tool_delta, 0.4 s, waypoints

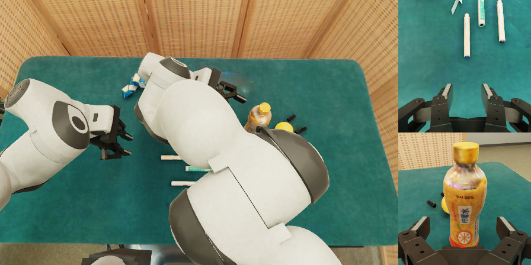R 138 716 351, 87 42 -25, -28 0 -96, 85. L -211 721 245, 40 92 0, -1 0 -100, 38. Camera 858, 1 93 37, 100 -1 0

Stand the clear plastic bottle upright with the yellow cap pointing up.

R504501483499500500501 L500500500500500500500
